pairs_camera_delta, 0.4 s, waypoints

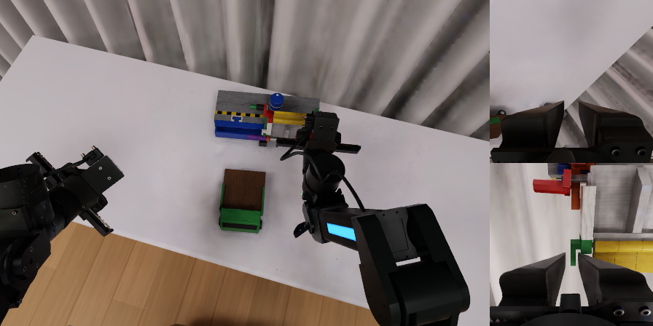R 158 -102 715, 11 -87 48, -99 -10 3, 14. L -277 25 600, 7 -38 92, -57 -78 -28, 16. Camera 763, 0 -39 -92

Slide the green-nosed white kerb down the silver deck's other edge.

R: position x=+0 y=+18 z=-25 rotation rx=-1.4 ry=-3.1 rz=+0.5 grip=+9 | L: position x=+0 y=+0 z=+0 rotation rx=-0.1 ry=+0.0 rz=-0.1 grip=+1
